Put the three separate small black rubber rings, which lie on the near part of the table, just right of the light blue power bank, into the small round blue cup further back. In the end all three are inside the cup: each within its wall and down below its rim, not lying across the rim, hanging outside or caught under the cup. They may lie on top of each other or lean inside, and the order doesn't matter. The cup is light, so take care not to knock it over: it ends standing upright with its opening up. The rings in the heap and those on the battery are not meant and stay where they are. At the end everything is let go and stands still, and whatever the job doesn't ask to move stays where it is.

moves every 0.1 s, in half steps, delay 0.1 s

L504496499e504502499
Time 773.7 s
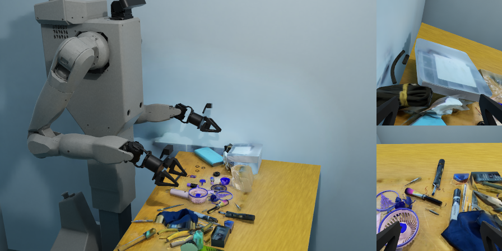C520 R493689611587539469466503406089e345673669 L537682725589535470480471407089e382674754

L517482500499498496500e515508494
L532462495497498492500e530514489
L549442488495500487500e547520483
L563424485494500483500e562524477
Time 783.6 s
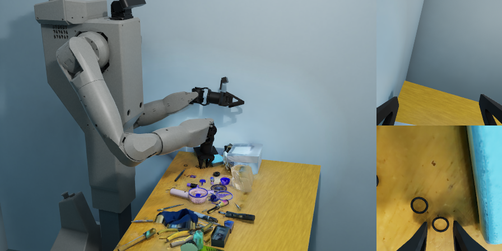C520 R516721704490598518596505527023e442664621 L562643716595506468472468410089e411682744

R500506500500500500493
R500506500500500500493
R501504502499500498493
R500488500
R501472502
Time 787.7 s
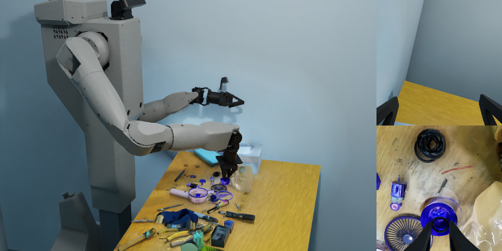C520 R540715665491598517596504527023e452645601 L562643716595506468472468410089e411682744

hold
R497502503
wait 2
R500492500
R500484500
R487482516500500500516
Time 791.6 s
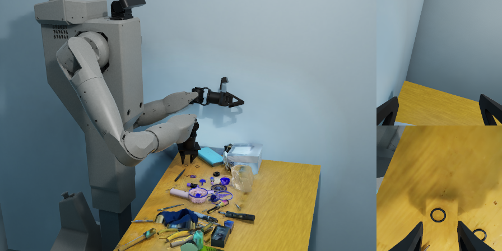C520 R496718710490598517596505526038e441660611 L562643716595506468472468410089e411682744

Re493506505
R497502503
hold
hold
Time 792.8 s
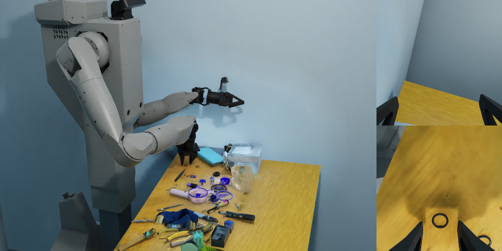C520 R495720710490598517596505526038e440661612 L562643716595506468472468410089e411682744

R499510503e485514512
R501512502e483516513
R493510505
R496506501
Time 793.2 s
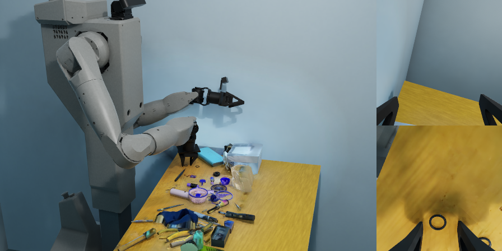C520 R496721710491598517596504526038e438663613 L562643716595506468472468410089e411682744

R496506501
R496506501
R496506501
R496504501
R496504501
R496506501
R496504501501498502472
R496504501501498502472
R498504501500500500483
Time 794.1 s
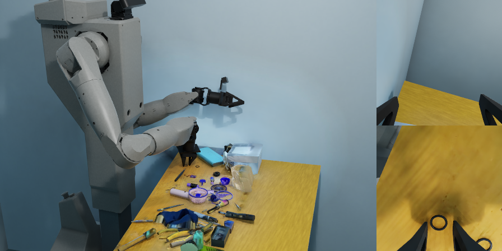C520 R495721710489598517596506527023e438663613 L562643716595506468472468410089e411682744

R503506501501502497493
R503504501501500497493
R503504501501500497493
R504486500
R506468500
R516454481
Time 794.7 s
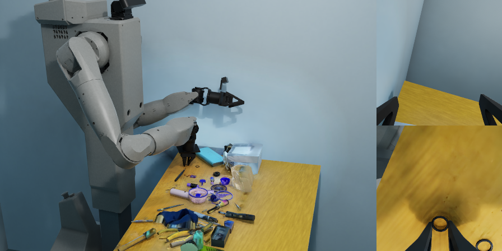C520 R495720711490598518596505527018e438662613 L562643716595506468472468410089e411682744

R531448467
R550464450
R557482436
R554492433
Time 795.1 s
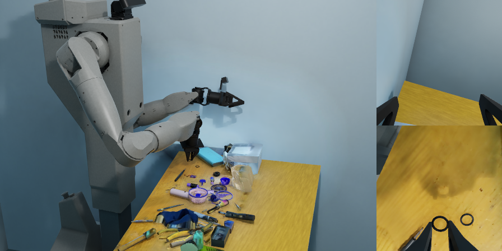C520 R501713706491598519596504528018e441659610 L562643716595506468472468410089e411682744

R532496454
R532496458
R541494451
R551496441e520470473
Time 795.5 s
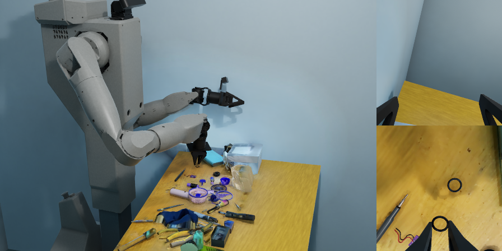C520 R509713697490598518596504528018e442656606 L562643716595506468472468410089e411682744

R541492455e521470477
R545490449
R546494447
R549500441
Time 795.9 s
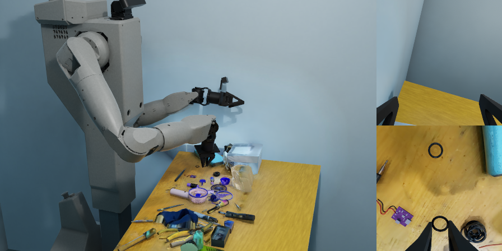C520 R518712688491598518596504528018e445652603 L562643716595506468472468410089e411682744

R534498460
R539492456
R544492452e520474486
R549494441e522472485
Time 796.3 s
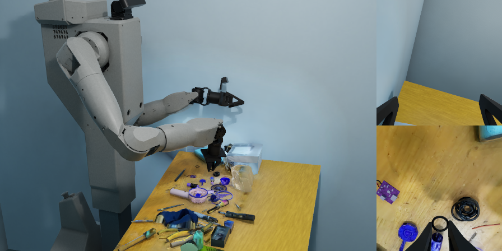C520 R524714680490598518596505528018e447650601 L562643716595506468472468410089e411682744

R543488454
R531494463
R526498471
R526500471
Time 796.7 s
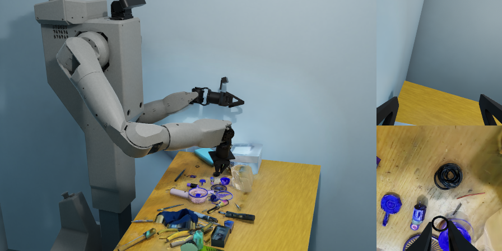C520 R532713671490598518596504527018e450646600 L562643716595506468472468410089e411682744

R521498475
R516496481
R514496486
R513494489e511486496
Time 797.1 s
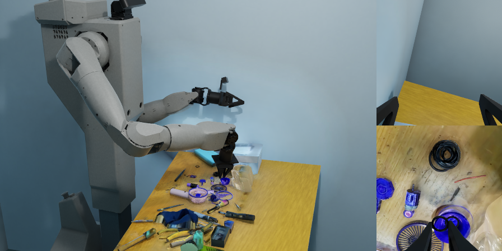C520 R535715666490598517596505527018e450645599 L562643716595506468472468410089e411682744

R513494489e512484493
R516490486
R515494484
R507496491
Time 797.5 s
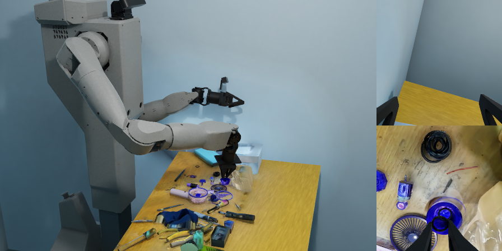C520 R538714664490598518596505527018e452643599 L562643716595506468472468410089e411682744

R503496497
R502494499
R501492502
R501492502
R502494499
R502494499
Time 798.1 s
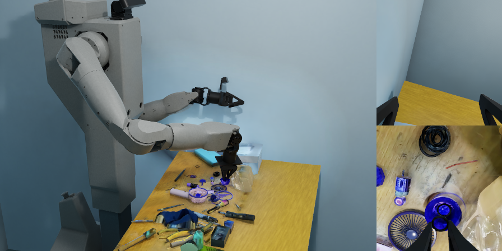C520 R539714663490598518596505527018e452643599 L562643716595506468472468410089e411682744

hold
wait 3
R498506505
R497510510
R500512511
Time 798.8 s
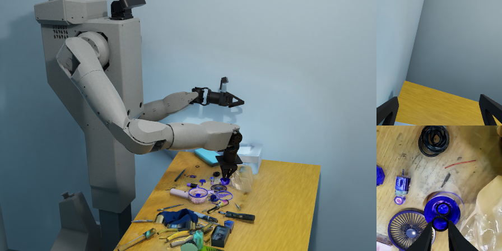C520 R539714663490598518596505527018e452643599 L562643716595506468472468410089e411682744

R498512507
R497510503498500501514
R497508499498502501506
R499506498
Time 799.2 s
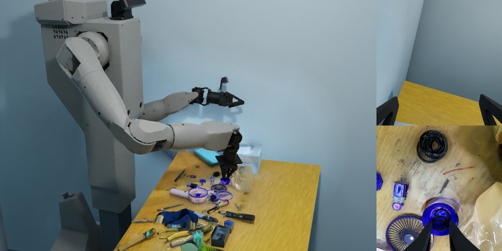C520 R539715665490598518596505527023e453643600 L562643716595506468472468410089e411682744

hold
R500504500
hold
hold
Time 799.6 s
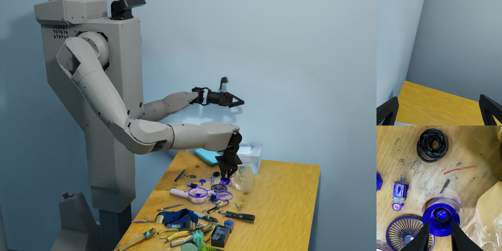C520 R539715665490598518596505527024e453643600 L562643716595506468472468410089e411682744

R500492500
R500484500
R488486515500500500516
R476488532500498500516
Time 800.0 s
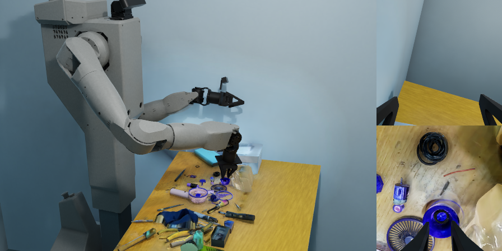C520 R538714666490598518596505526027e453644600 L562643716595506468472468410089e411682744

R465492549500498500510
R458498558
R451506565
R465506543
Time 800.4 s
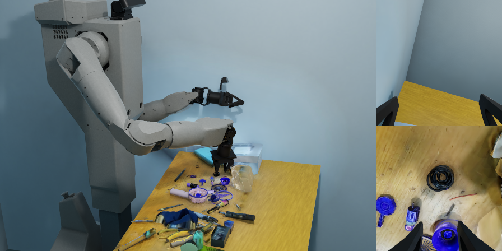C520 R533712674491598517596504526038e452645601 L562643716595506468472468410089e411682744

R470500545
R466498551
R459496562
R467498550
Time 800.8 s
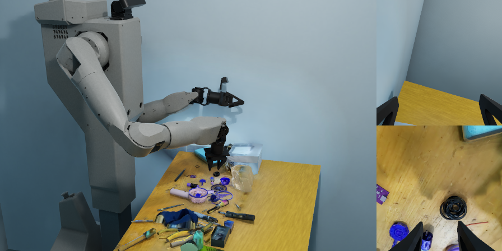C520 R526713683491598517597505526038e451647603 L562643716595506468472468410089e411682744

R465502549
R464500552
R456498561
R467500544
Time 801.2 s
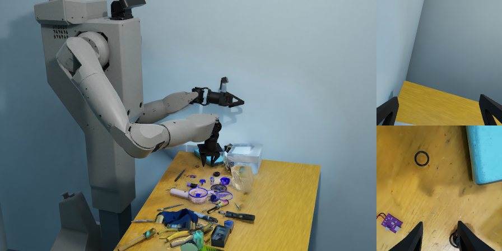C520 R519713693490598517596505526038e451650606 L562643716595506468472468410089e411682744

R470504545
R473506542
R475506541
R473506538
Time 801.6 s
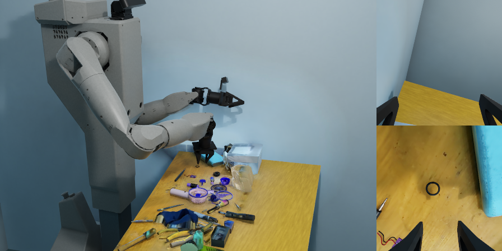C520 R514714702490598517596505526038e450652609 L562643716595506468472468410089e411682744

R478504532
R485502523
R492502512
R496506506
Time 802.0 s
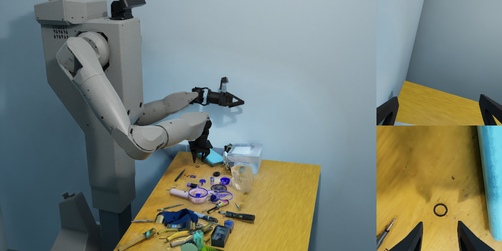C520 R510715707490598517596505527038e450654612 L562643716595506468472468410089e411682744

R499512503
R498516501
R498518501
R498518501
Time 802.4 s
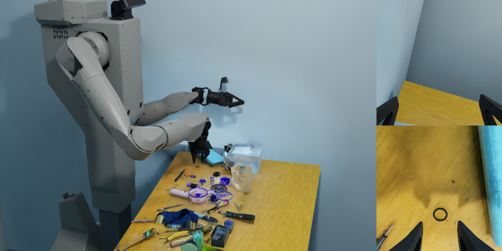C520 R510717708490598517596505526038e449655612 L562643716595506468472468410089e411682744

R498512501
R498504501
Re492508503
Re492506503
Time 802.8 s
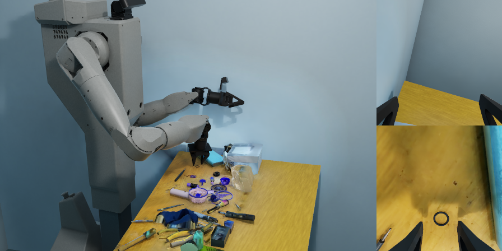C520 R509719707490598517596505526038e449655613 L562643716595506468472468410089e411682744

R497502503
hold
hold
hold
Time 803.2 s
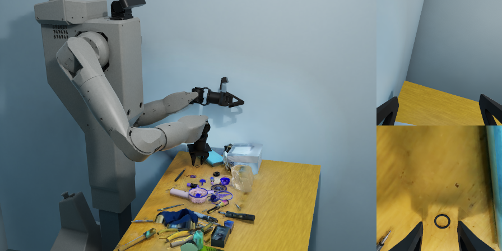C520 R509719708490598517596505527038e448656614 L562643716595506468472468410089e411682744

R502504499
R502508499
R502510499
R500508500
R498508501
R498508501
